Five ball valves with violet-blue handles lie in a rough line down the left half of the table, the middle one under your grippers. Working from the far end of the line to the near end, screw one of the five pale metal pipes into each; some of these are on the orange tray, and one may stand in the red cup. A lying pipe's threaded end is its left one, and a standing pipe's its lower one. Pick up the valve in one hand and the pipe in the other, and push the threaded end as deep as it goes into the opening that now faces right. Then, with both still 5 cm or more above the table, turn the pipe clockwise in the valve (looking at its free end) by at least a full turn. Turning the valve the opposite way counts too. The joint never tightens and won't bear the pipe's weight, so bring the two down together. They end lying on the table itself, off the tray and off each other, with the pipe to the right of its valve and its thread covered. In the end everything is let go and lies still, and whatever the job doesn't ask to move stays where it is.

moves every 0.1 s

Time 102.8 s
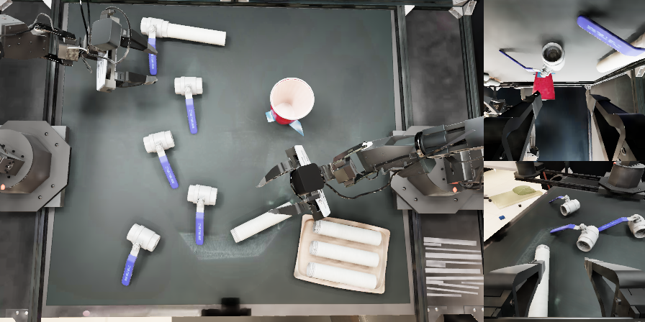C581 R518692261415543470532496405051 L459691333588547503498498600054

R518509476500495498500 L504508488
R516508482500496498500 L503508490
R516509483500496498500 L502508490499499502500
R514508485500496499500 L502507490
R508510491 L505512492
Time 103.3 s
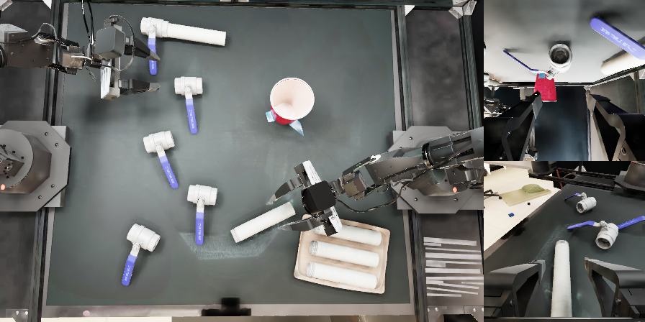C581 R524694253417543464538496407051 L461692329588547505495498600054

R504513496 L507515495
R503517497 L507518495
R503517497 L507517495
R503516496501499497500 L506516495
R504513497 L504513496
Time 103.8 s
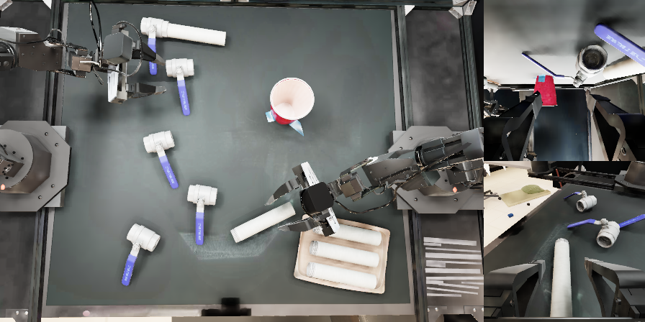C581 R523696252417543465537496407051 L463696329588547505495498600054

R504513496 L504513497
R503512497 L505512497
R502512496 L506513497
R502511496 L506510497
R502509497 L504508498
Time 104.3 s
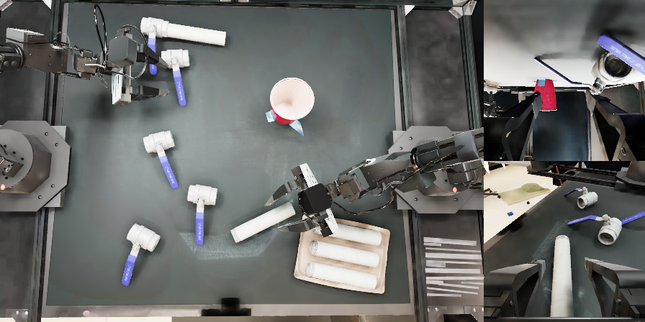C581 R523699252417543465537496407051 L464699329588548505495499600054

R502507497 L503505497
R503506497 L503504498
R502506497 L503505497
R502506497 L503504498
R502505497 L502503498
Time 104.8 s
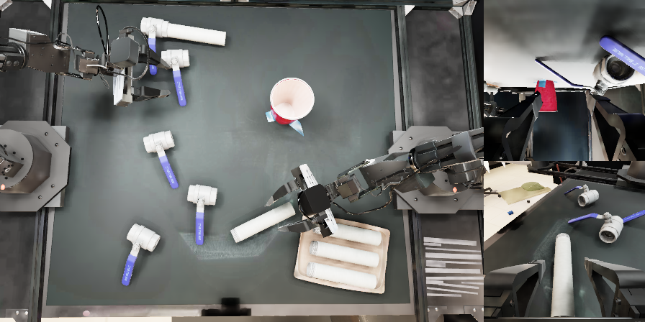C581 R523700252418544465538496407051 L465700328587548505495499600054

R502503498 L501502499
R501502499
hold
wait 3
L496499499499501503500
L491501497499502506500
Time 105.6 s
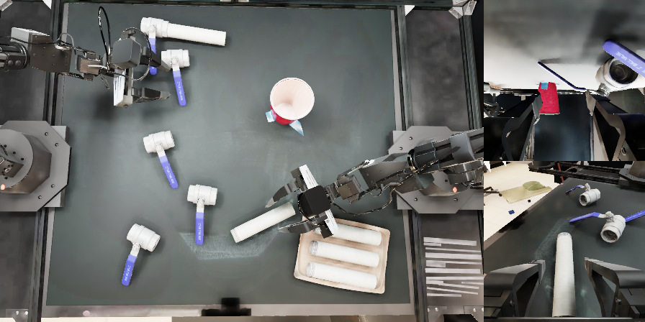C581 R523700251418544464538496408051 L465701327586551502497501600054

L485498499500503512500
L480496503501503516500
L482494509503504518500
L485493515504505519500
L490491521505506519500
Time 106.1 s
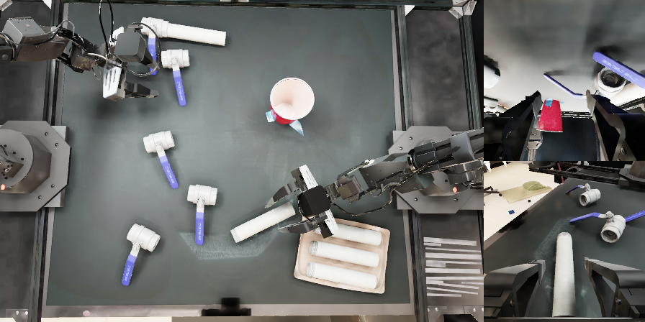C581 R523700251418544464538496408051 L459701329571570496502503600054

L493490524505507519500
L497488527506507519500
L499487529505506519500
L501489529505505520500
L501489529504504520500
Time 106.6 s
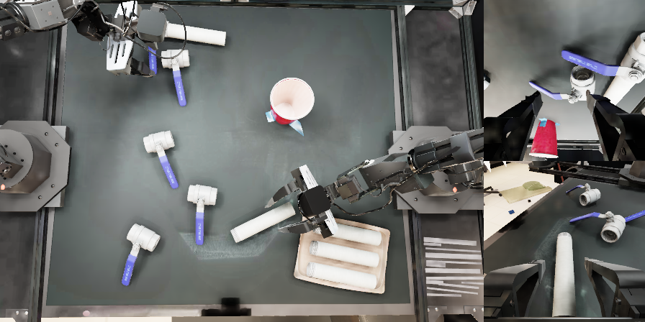C581 R523700251418544464538496408051 L459697339547588494510501599054

L502491520504503513500
L502491518504502510500
L502490518504501510500
L502492514503501507500
L504499509502500503500
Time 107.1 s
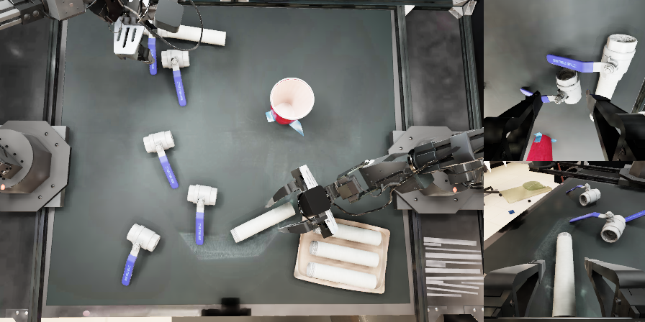C581 R523700251418544464538496408051 L460695344531595495515501599054

L505505505
L506507504
L506506503
L506503504
L505504503
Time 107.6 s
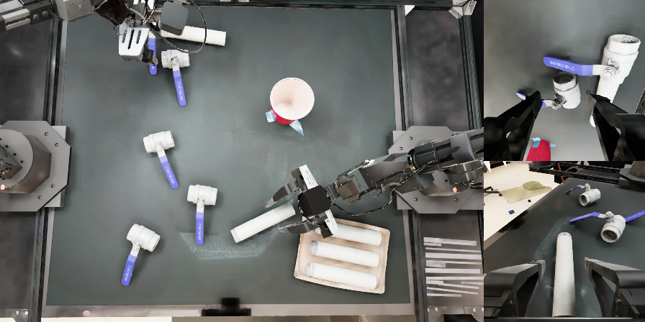C581 R523700251418544464538496408051 L461699345530595495515501599054

L505505502
L505505502
L503503501
L502501501
hold
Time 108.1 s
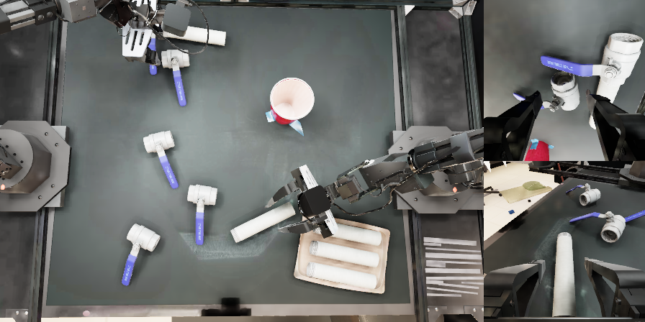C581 R523700251418544464538496408051 L462700345530595496514500599054

hold
L504509500
L506517500
L505516498
L504514498
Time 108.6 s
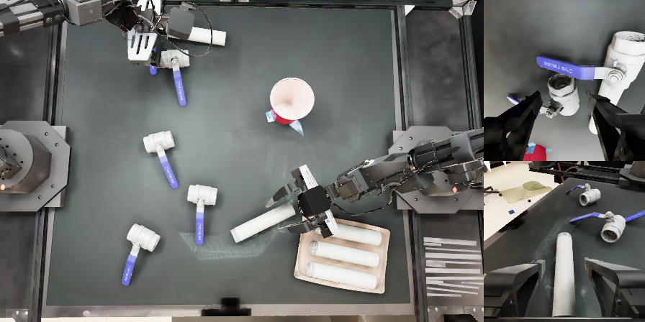C581 R523700251418544464538496408051 L464704345531595496513500599054

L503513499
L503513499
L503510499
L502508499
L502508499
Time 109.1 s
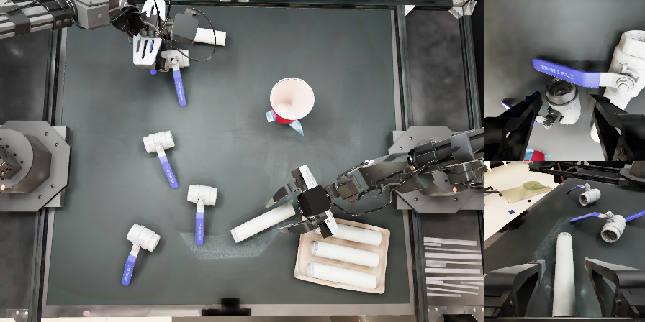C581 R523700251418544464538496408051 L465709345531595496513500599054

L502508498
L502509498
L501507499
L500504499
L499502499
